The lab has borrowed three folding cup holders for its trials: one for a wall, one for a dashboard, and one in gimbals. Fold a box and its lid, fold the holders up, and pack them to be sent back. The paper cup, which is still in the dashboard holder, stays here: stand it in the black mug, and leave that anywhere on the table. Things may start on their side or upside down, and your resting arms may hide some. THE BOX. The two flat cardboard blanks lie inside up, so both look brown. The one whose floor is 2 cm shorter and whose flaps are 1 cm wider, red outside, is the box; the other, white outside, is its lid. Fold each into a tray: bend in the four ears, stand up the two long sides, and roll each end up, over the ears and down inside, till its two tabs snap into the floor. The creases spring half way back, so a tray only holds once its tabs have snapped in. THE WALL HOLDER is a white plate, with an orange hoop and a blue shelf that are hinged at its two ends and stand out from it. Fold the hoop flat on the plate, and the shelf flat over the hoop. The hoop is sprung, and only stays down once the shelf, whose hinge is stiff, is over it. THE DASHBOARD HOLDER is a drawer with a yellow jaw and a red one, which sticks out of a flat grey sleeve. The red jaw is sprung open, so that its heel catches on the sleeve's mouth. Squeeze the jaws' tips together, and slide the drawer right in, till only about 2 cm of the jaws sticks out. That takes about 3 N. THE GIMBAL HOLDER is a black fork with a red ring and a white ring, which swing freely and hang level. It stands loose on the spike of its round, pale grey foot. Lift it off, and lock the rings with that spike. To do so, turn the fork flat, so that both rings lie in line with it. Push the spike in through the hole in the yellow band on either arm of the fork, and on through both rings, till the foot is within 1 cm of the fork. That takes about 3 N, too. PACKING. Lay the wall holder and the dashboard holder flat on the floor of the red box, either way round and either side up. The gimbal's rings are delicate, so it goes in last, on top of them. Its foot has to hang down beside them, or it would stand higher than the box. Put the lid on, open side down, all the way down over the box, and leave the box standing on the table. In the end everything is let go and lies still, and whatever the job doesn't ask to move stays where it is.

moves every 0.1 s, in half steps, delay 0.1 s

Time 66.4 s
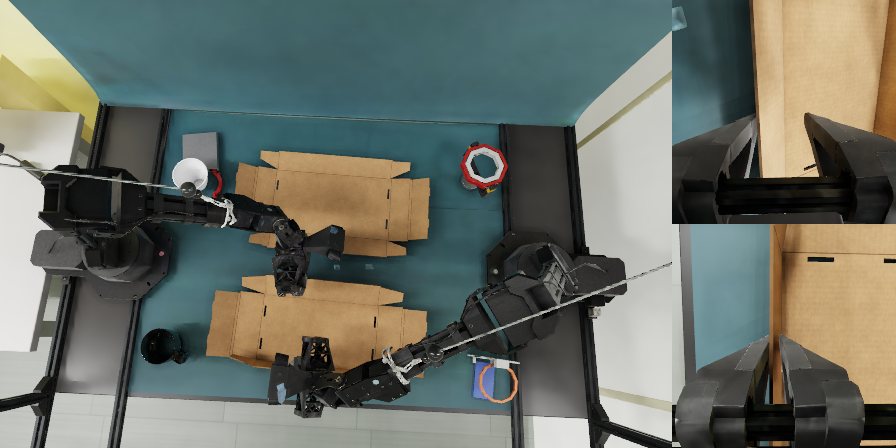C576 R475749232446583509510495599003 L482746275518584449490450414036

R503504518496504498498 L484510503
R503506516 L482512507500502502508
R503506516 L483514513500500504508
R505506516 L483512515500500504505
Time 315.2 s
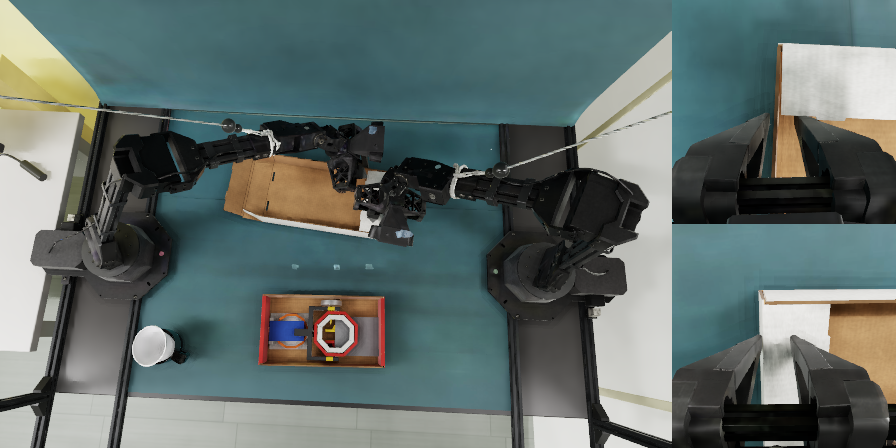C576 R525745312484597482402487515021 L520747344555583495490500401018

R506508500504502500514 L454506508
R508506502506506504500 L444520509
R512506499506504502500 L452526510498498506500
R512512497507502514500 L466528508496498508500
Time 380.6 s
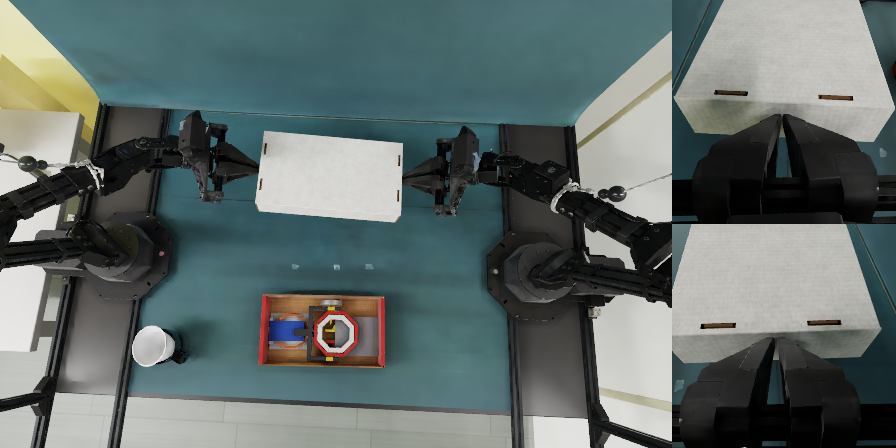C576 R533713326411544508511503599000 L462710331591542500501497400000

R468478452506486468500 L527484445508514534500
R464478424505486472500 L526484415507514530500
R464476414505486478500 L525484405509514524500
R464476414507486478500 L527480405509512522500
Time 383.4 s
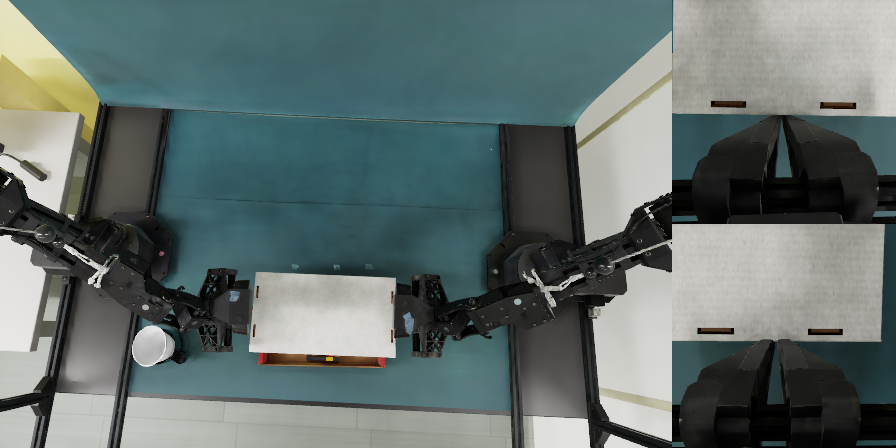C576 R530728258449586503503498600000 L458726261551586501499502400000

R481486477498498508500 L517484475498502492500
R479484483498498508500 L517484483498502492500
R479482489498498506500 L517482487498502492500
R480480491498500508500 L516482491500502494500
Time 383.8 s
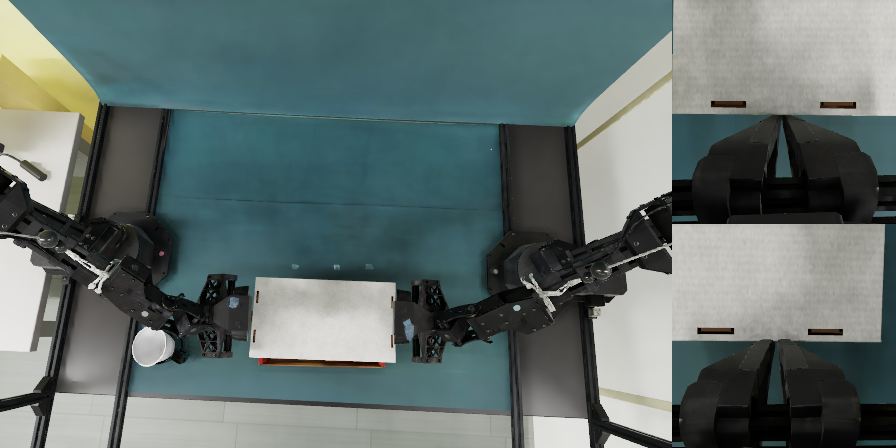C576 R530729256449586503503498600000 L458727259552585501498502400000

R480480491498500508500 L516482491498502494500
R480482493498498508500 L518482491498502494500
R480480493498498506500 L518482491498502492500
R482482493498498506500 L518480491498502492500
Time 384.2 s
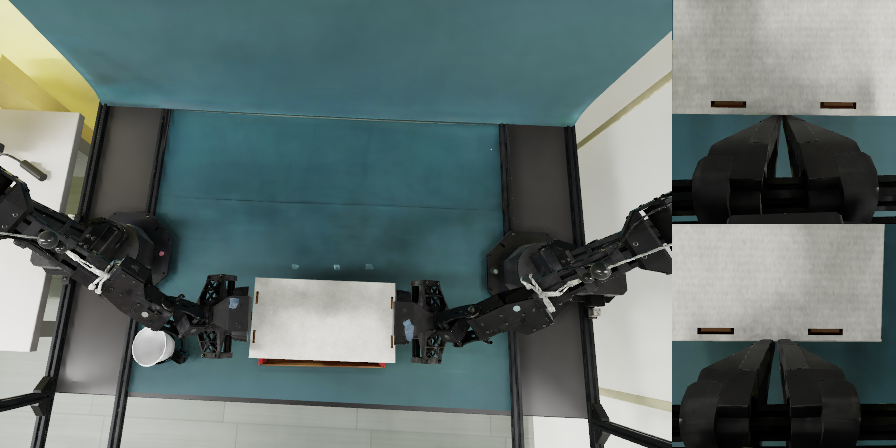C576 R530729256449586503503498600000 L457727259552586501498502400000

R482482493498498508500 L518482493498502492500
R482482493498500508500 L518482493498502492500
R480480491498498508500 L518482493498502492500
R480482495498498508500 L518482493498502494500
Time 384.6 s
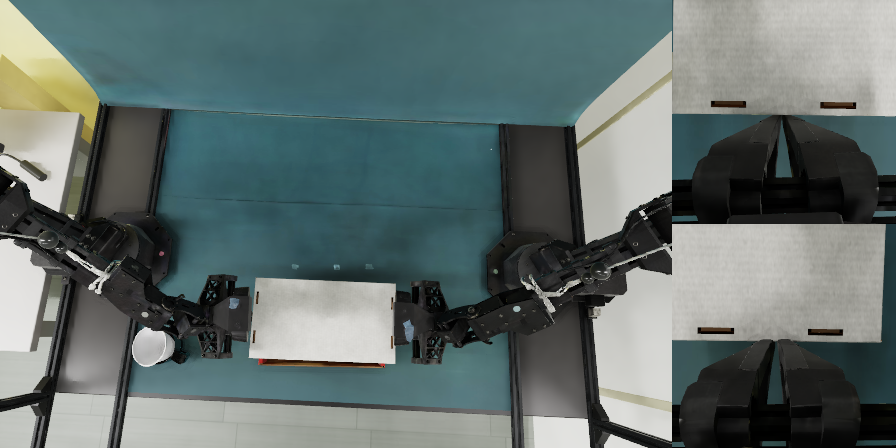C576 R530729255449586503503498600000 L458727259552586500498502400000

R480482495498498506500 L518482493498502494500
R482482495498500506500 L518482493498502492500
R480482497498500508500 L518482493500500492500
R480482497498500508500 L516482495500502494500
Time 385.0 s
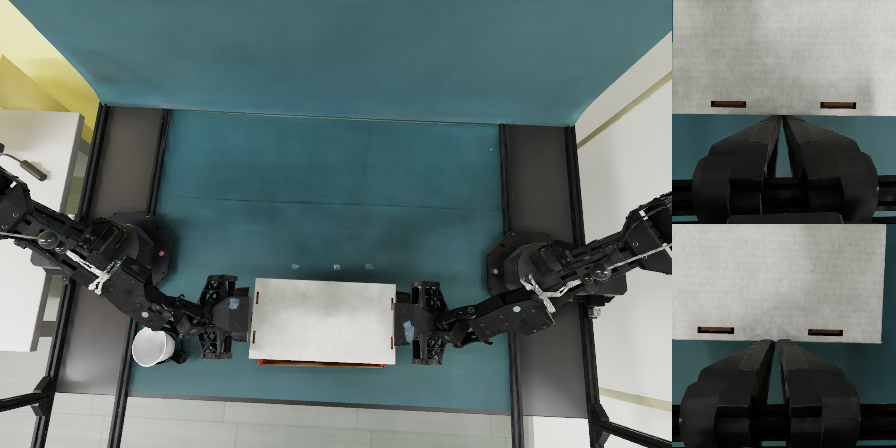C576 R530729255449586503502498600000 L458727258552586500498502400000

R480482495498500508500 L516482495498502494500
R480482495498500506500 L518482495498500492500
R482482495498500506500 L518480495498500492500
R480480495498500508500 L518482495498502492500
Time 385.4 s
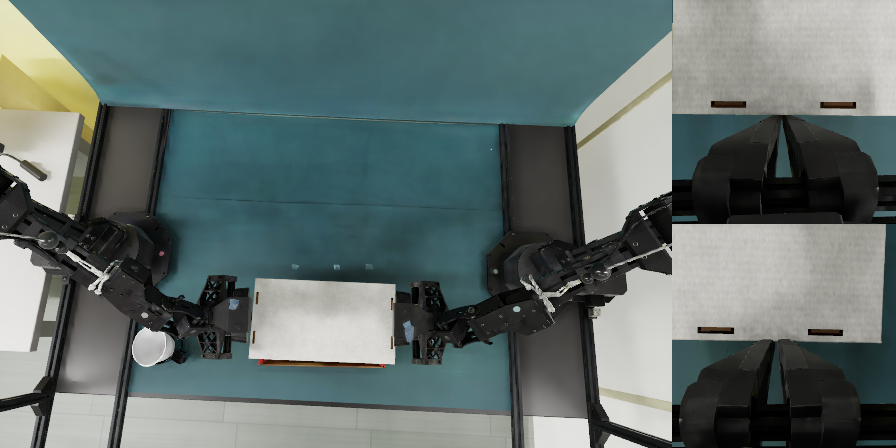C576 R530729255449586503502498600000 L457727258552586501498502400000

R480480495498500508500 L518482495498502494500
R480480495498500508500 L518480493498502494500
R480480495498500508500 L518482495498500494500
R480480495498500508500 L518480495498500492500
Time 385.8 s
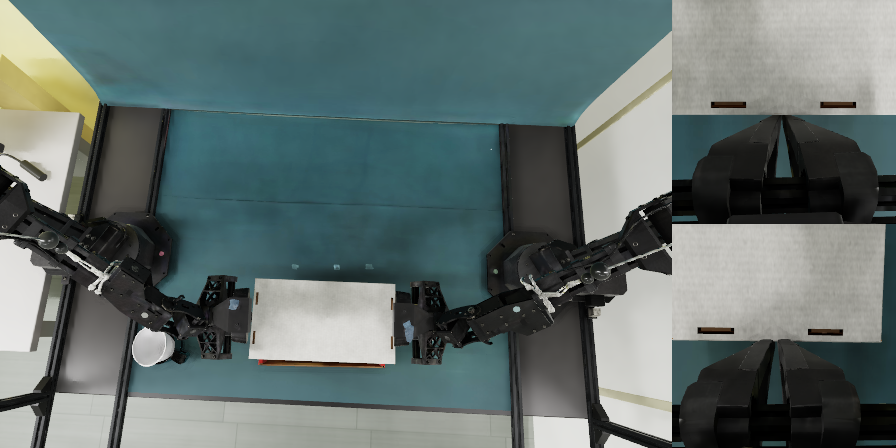C576 R530729255449586503503498600000 L457727258552586500498502400000

R482482495498500506500 L518482497498500492500
R474476495490498502500 L512488495489500489500
R466470498480498499500 L504496494481498483500
R458468506474500495500 L496502496475498481500
R456466506472504495500 L494504498475498481500
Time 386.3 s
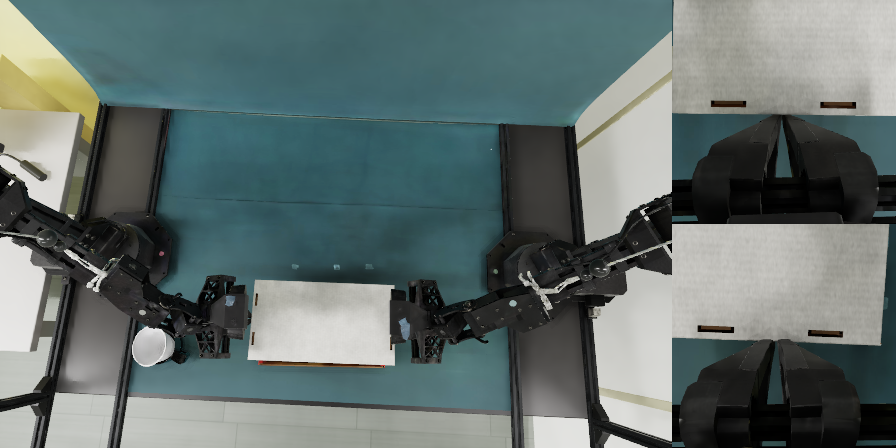C576 R529728255453588497500504600000 L457728257555583495499495400000

R464478504480504499500 L502504500483500485500
R470490499490504504500 L508506502494500490500
R474498499496504508500 L512506503498500494500
R476500499496502508500 L514510501
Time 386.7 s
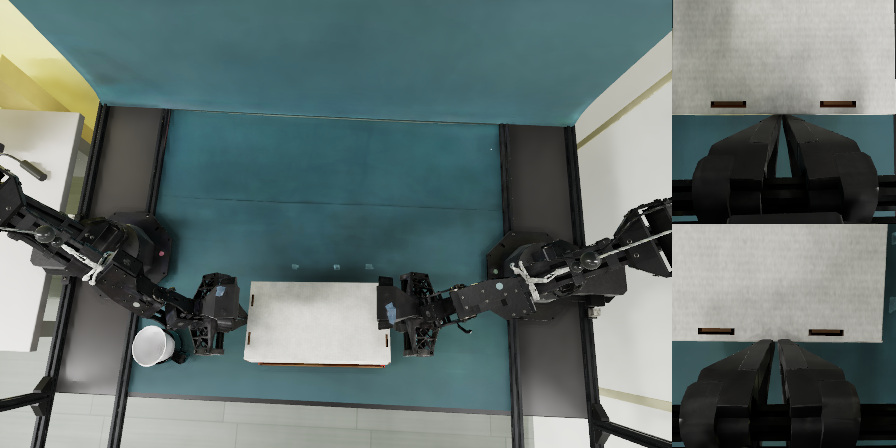C576 R527728256457590489501513599000 L454731257559580489499487401000

R478496499498502508500 L516502501500500494500
R484492499498502508500 L522494499500502494500
R490488498498500510500 L528488499500502494500
R490484498498500510500 L528486499498500494500
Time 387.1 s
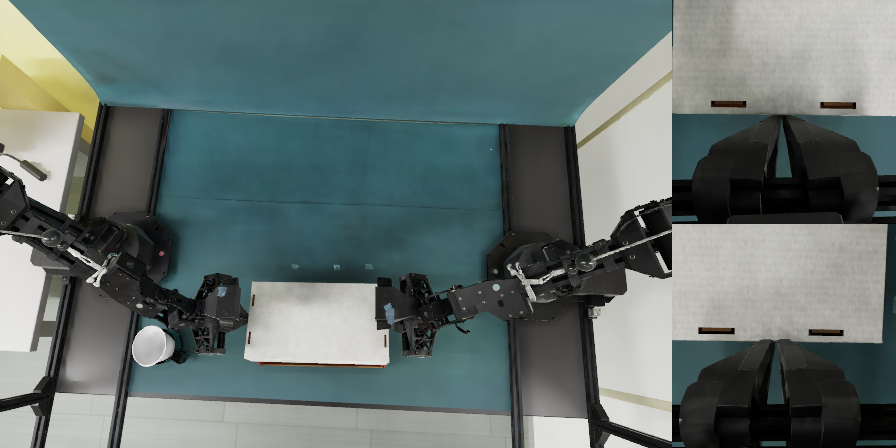C576 R527730255457590489501513599000 L454734257559580489499487401000

R494484498498502508500 L532482496498500492500
R498482496498500508500 L538480494498500492500
R498484498498500508500 L536478492498500492500
R492484498498500508500 L530478497496498492500
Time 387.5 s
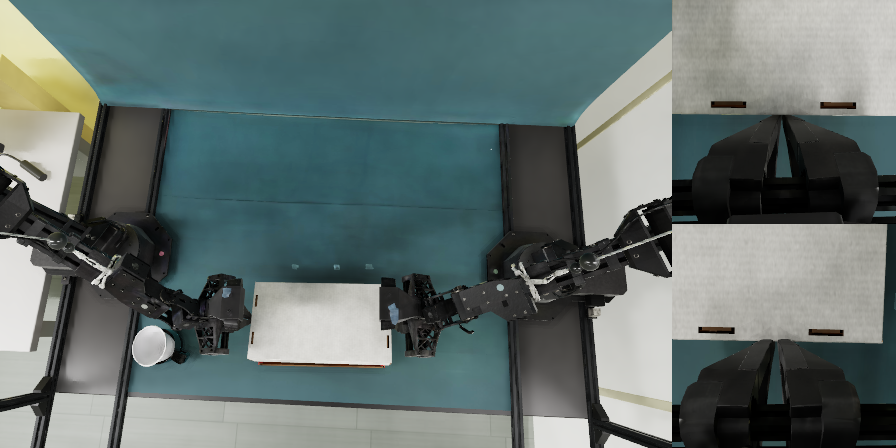C576 R529730255457589489501513599000 L456735257559580489499488401000

R488484499498502508500 L526480499496498492500
R486484499498502508500 L524480499498500492500
R486484497498500508500 L524478499498500494500
R484484497498500508500 L522480499498498494500
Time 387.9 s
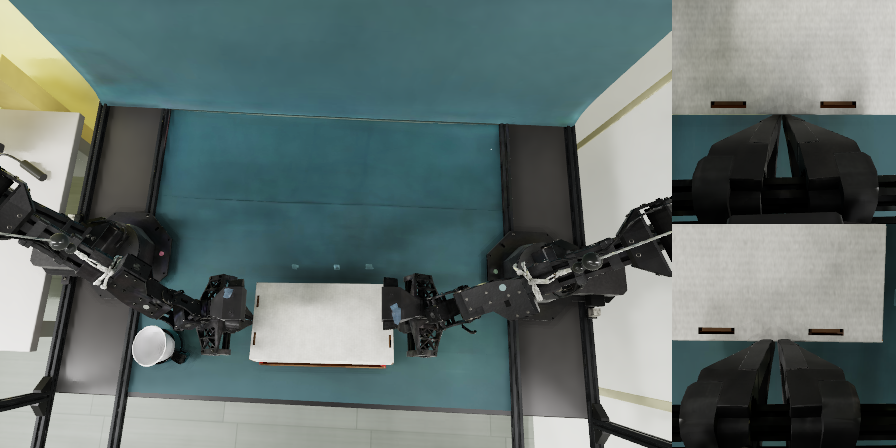C576 R529730255457589489502513599000 L457735257559580489498488401000

R484484497498500508500 L524480499498498494500
R484484499498500508500 L524478499498498492500
R484484499498500508500 L524478499498498492500
R484484497498500508500 L522478499498500492500
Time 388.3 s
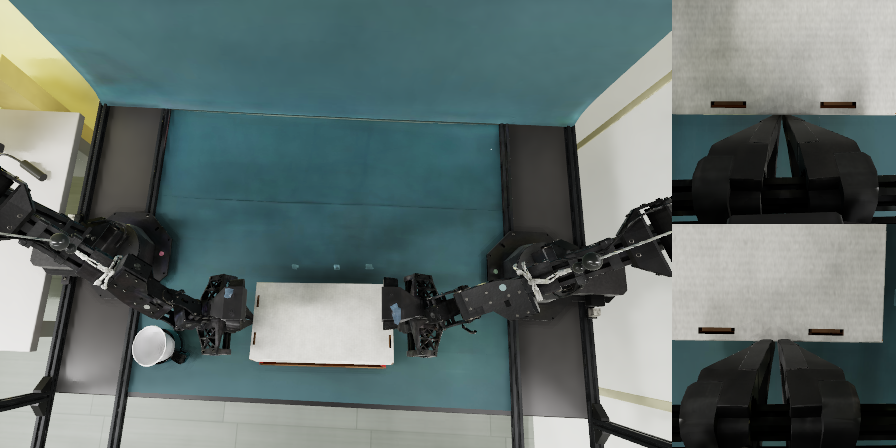C576 R529730255457589489502513599000 L457735257559580489499488401000

R484484499498500508500 L522480497498500492500
R484484499498500508500 L522480497498500492500
R484484499498500508500 L522478497496500492500
R484482499498500508500 L522478497498500494500
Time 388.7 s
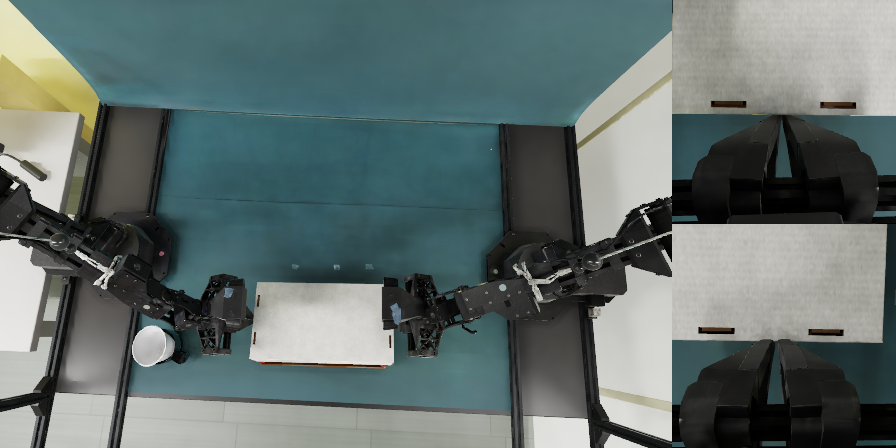C576 R529730255457590489502513599000 L457735257559580490499488401000

R484490497501500512500 L522476497498500496500
R486498497501500516500 L524476495498500500500
R488506495501500518500 L524474495498498502500
R488506495501500520500 L524476495498496504500
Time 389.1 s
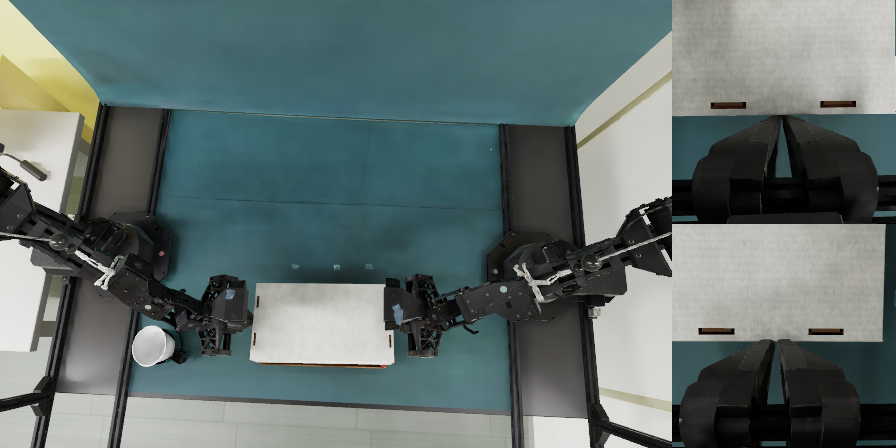C576 R530732255454588490502512599000 L457734257556582489498488401000

R486500491501498516500 L524476493
R483490487499498512500 L521478489
R483488485498498508500 L521478485496500494500
R483488485498500506500 L519480479498500494500
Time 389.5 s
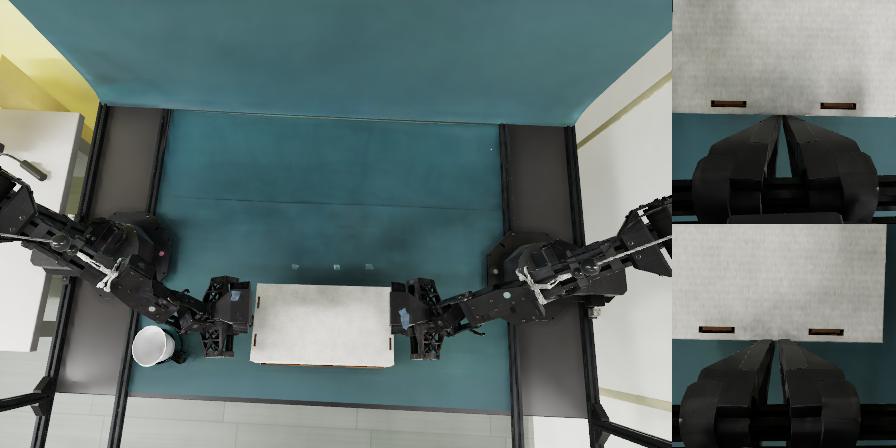C576 R530734254450586490501512599000 L457734256553584491500489401000

R481486483498500506500 L519478477498500492500
R481486481498498506500 L517480477498502492500
R479484485498498508500 L515482483498502494500
R477482487498498508500 L515484487498502494500
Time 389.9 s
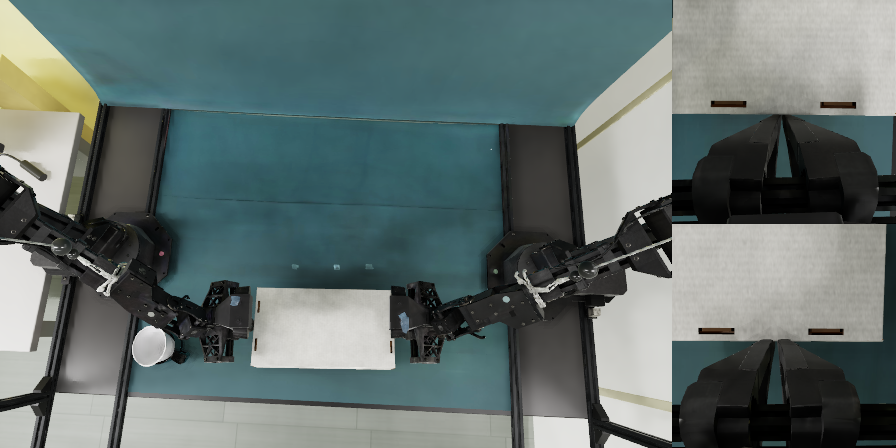C576 R530735252451587490501512599000 L457734254554584491501489401000

R478488491504500508500 L515488487502502494500
R477490489508500508500 L515492487508502494500
R477492487512498507500 L515494487512502493500
R477490487514496507500 L517492487514502493500
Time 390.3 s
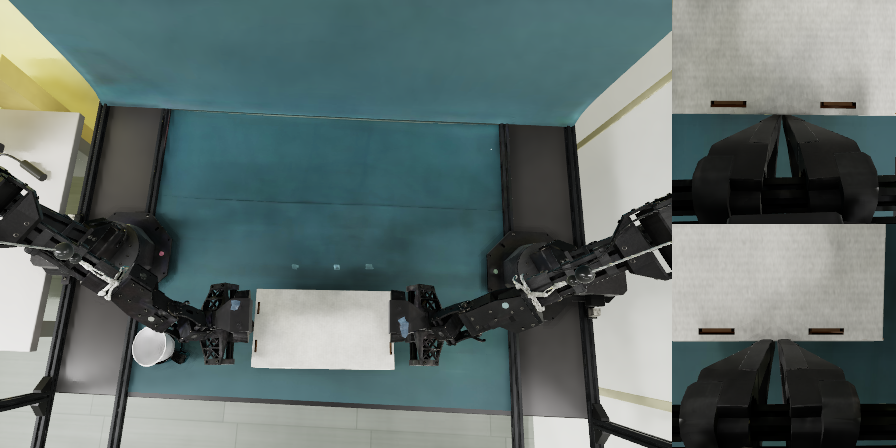C576 R530736252451587494502508600000 L457735253553584494501492400000

R477492489514496507500 L515492487514502491500
R477492489514498507500 L515494489514502491500
R478498491508498508500 L515500489508504494500
R478504493502498508500 L518506491502502494500
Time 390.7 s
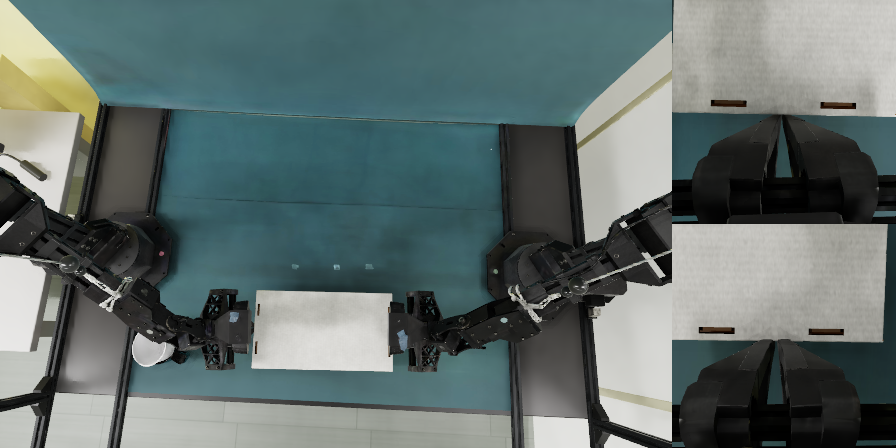C576 R530738251451587502501499600000 L457737253554584502501502400000

R480506497498498508500 L518508493498502494500
R480506499498498508500 L518506497498502494500
R480504501498498508500 L518504499498502494500
R480504501498498506500 L518504501500500494500
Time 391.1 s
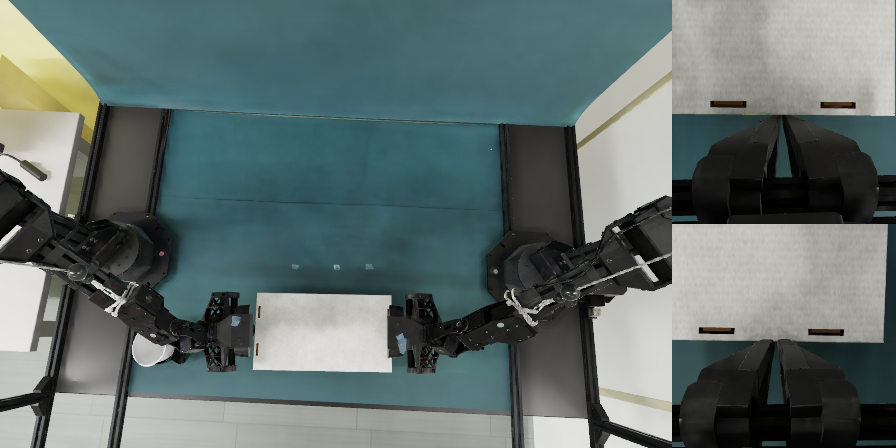C576 R530741250451587502501498600000 L457740252554584502500502400000

R480504503498500506500 L518504501500500494500
R480504503498500508500 L518504503500502494500
R480500503498500508500 L518500501500502494500
R480494503498500506500 L518494501500502494500
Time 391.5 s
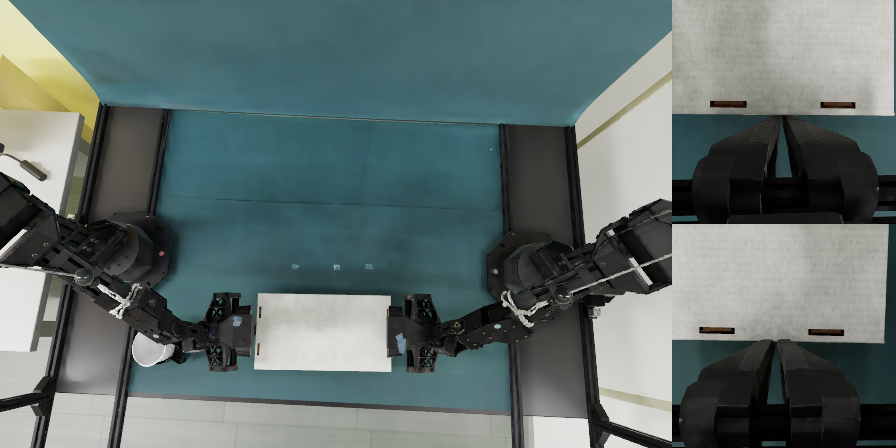C576 R530744250450587502500498600000 L457743252554584502500502400000

R480490501498500506500 L518490503500500494500
R480488503498500506500 L518488503498500494500
R480488503498500506500 L518488501498500494500
R480488503498500506500 L516488503500500494500
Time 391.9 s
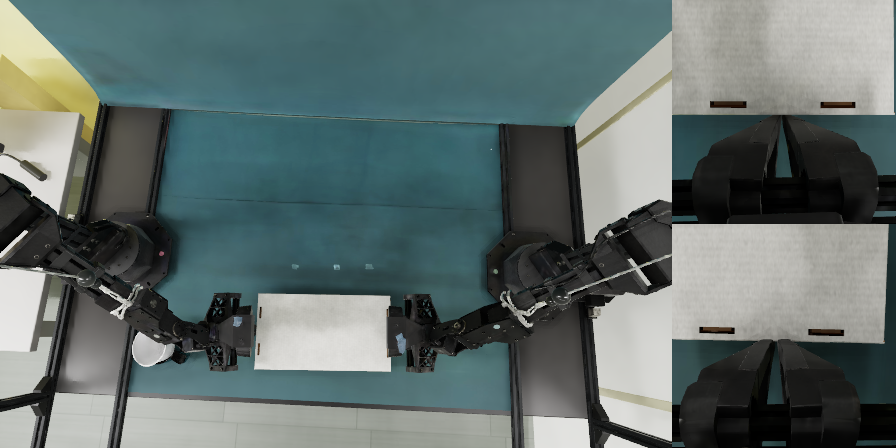C576 R530745250450587502500498600000 L457744252554584502500502400000

R480488501498500506500 L518486503500500494500
R480488501498500506500 L518486501
R480488503498500506500 L518486501
R480488503498500506500 L518486501
R480488503498502506500 L518486501
R480486501498500506500 L518486501
R480486503498500506500 L518486501498500494500
R480488501498500506500 L518486501
R480492503498500506500 L518490503
R480496503498500506500 L518494503
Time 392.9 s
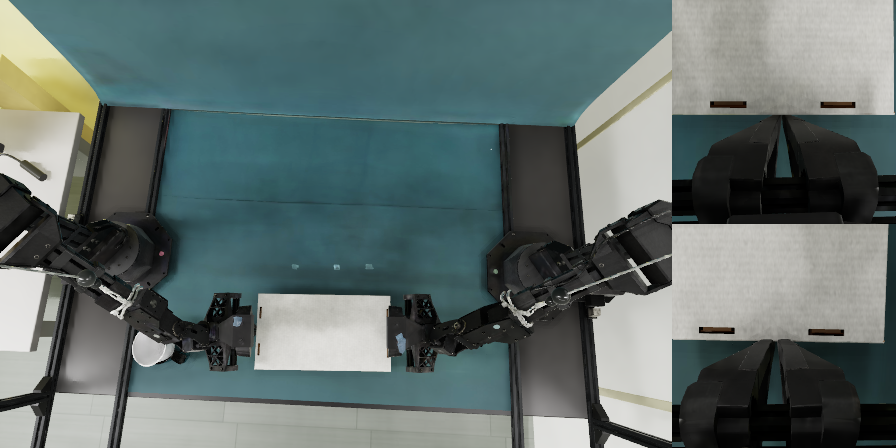C576 R530745250450587502500498600000 L457744252554584501500502400000

R480500503498500506500 L518496503
R480502503498500506500 L518496503
R496496502498500506500 L502492504
R514494503 L486488505500500494500
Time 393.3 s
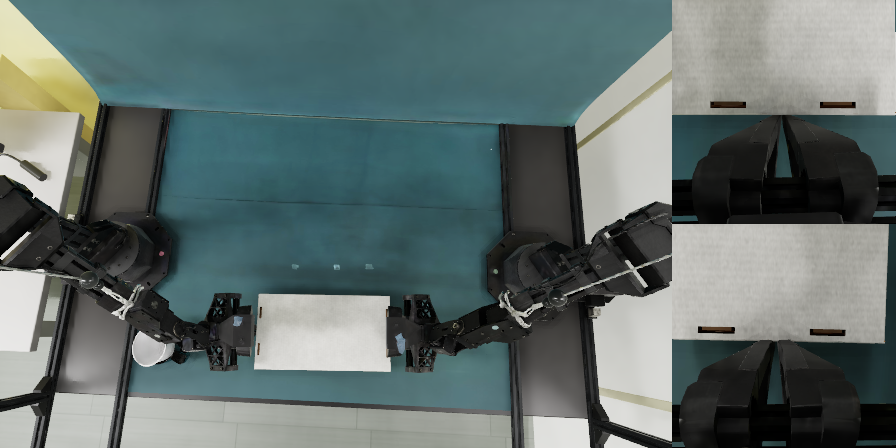C576 R529746250450586502500498600000 L457745252554584501500502400000

R528492503 L472488503
R536492498 L460490498
R532464494500498502515 L466462494500504496515
R524438495500498502515 L476434495500504498515
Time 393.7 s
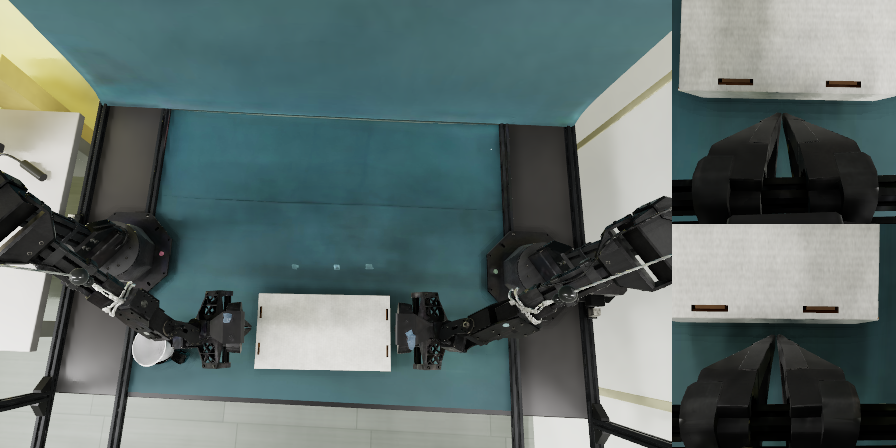C576 R534745251449586502501499600002 L452744253555583502501502400002

R518420495500500502526 L480420497500502498526
R514414491498502502516 L484414493498500498517
R511410489496500504523 L485410489496500496524
R511410489496500504516 L487408489496500496516
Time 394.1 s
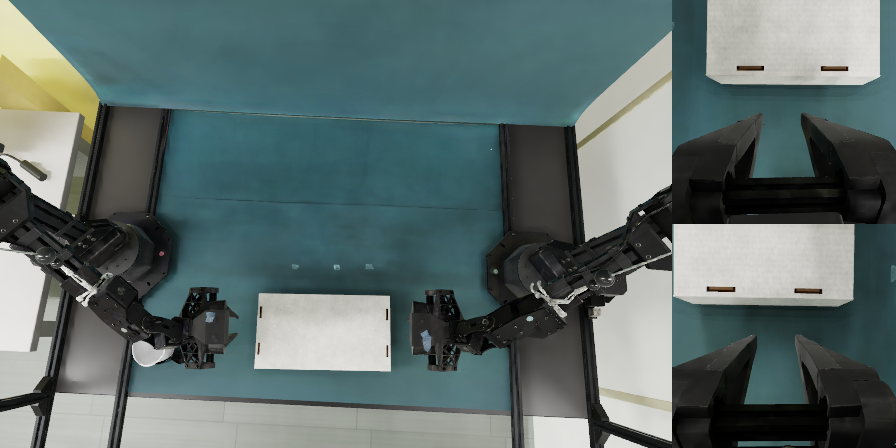C576 R539734252449586503501497600032 L448732254555583503500503400033

R503436490498500504509 L494436490496500496508
R495464488 L500464490
R492482490 L503480488
R492486490 L505484488
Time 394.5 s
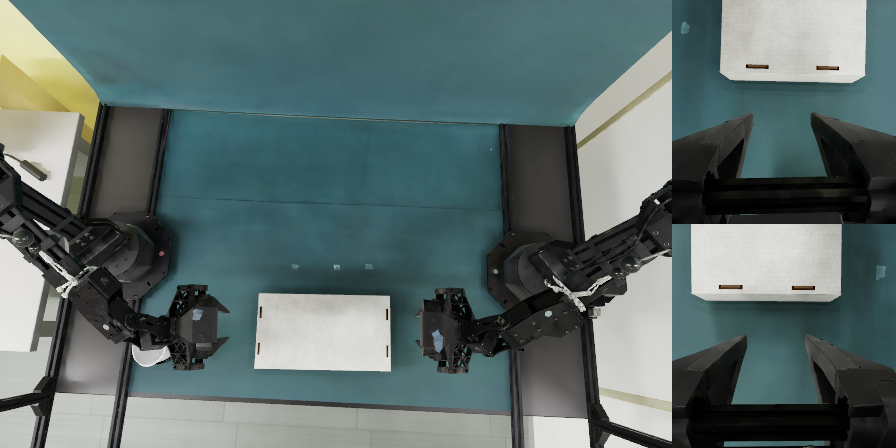C576 R541726252449586503502497600044 L446725254555584503502502400045

R492486490 L505484488498504496500
R492486490 L505486490
R492486490 L505486490
R492486490 L505486488
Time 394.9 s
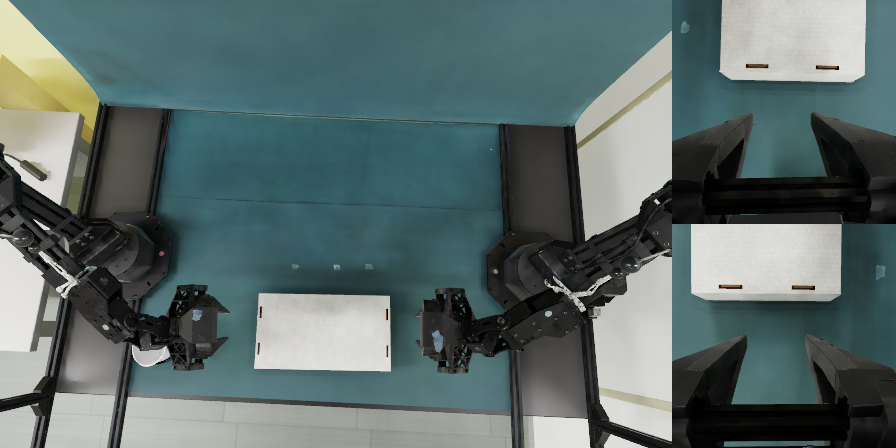C576 R541726252450586503502497600044 L445724254555584503502502400045

R492486490 L505486488
R492488492 L505486490
R494494496 L505486488
R496496498 L507486490
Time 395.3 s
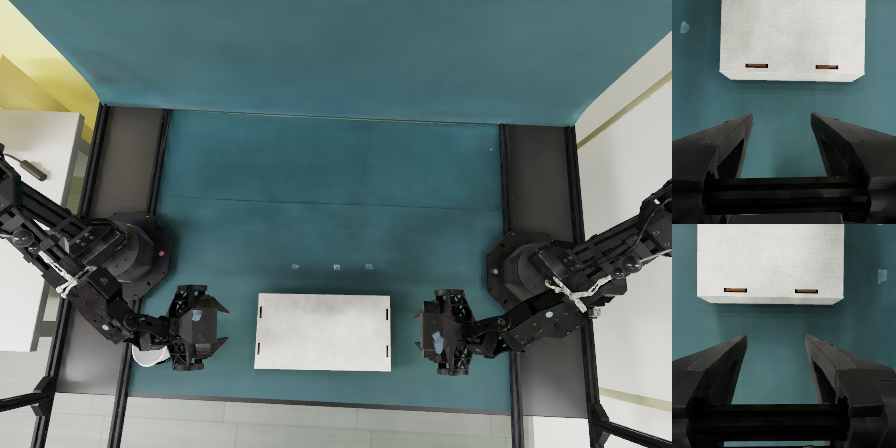C576 R540725251449586502501498600044 L445724254555584503501502400045

R496496498 L507486490
R496496498 L507486490
R496496498 L507484490
R496496498 L507486490
R496496498 L504490492
R496496498 L504490492
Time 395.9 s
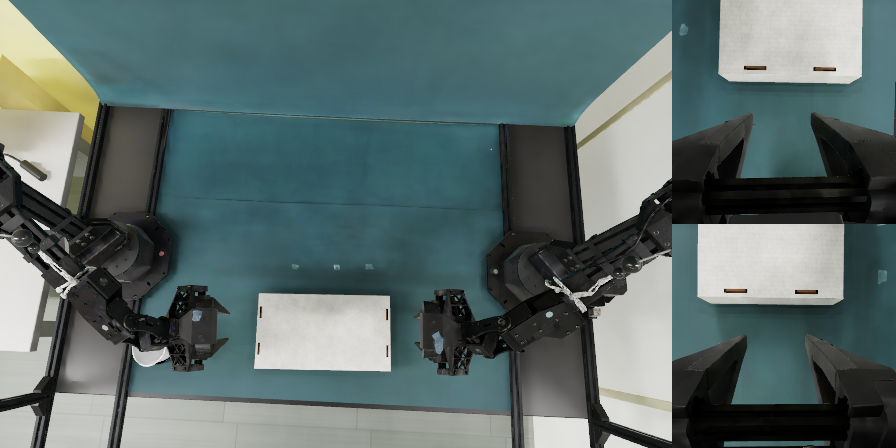C576 R540725251449586502501498600044 L446724254555583502501502400045

R498496498 L504490492
L504490492
L504490492
L504490492
L504490492
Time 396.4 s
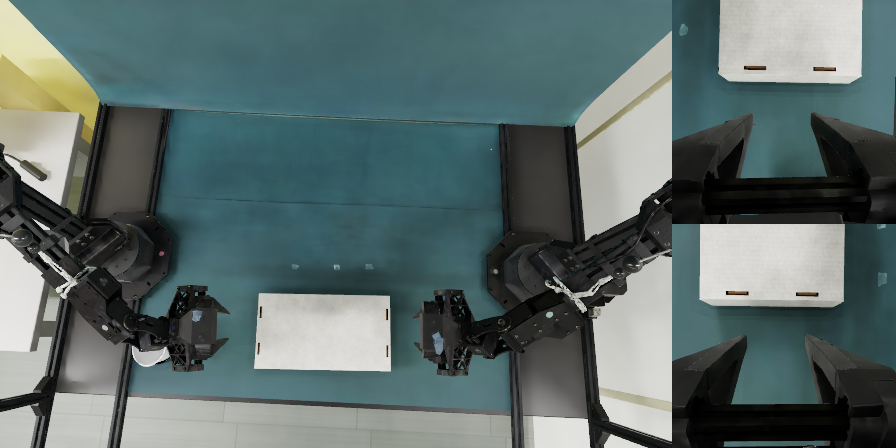C576 R540724251448585502501498600044 L446724254555583502501502400045

L504492494
L502496498
hold
hold
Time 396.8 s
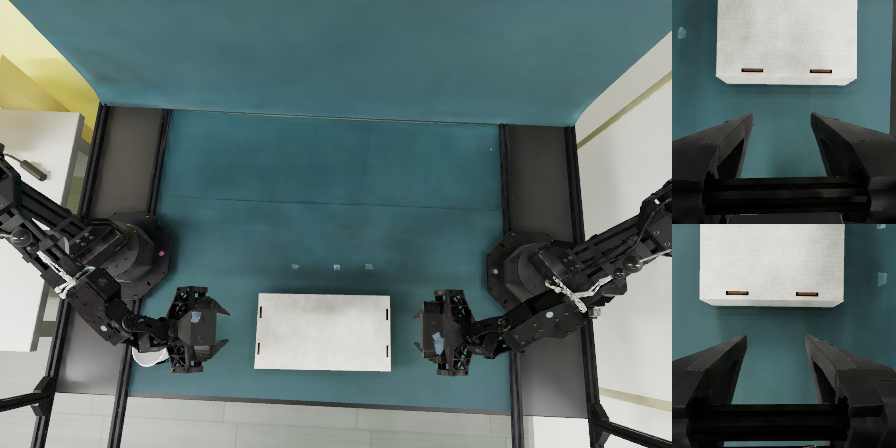C576 R540724251448585502501498600044 L446723253556583502501501400045

hold
hold
hold
hold
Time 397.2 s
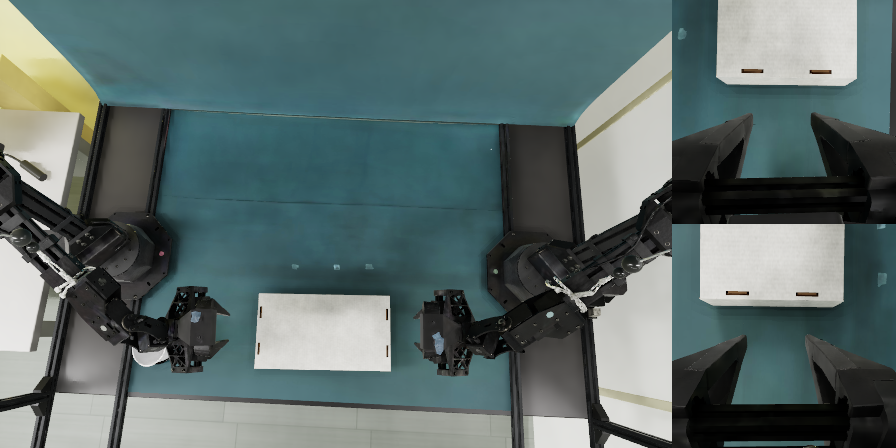C576 R540724251448585502501498600044 L446723253556583502500501400045

hold
hold
hold
hold
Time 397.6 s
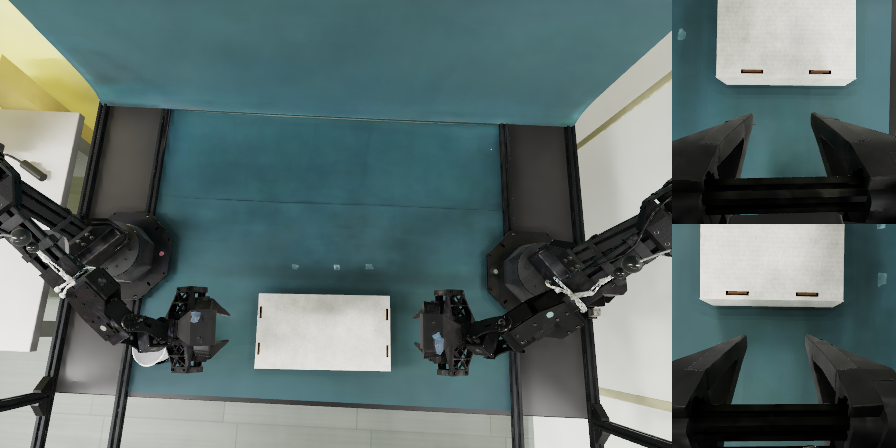C576 R540724251448585502501498600044 L446723253556583501500501400045

hold
hold
hold
hold
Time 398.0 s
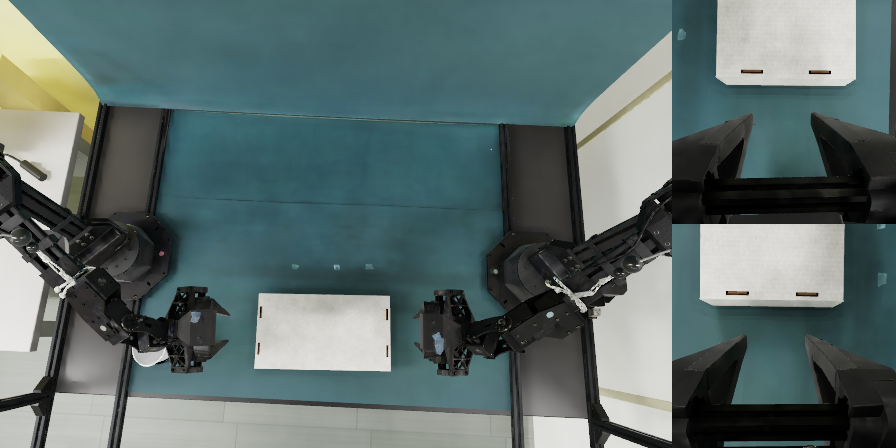C576 R540724251448585502501498600044 L446723253556583501500501400045

done
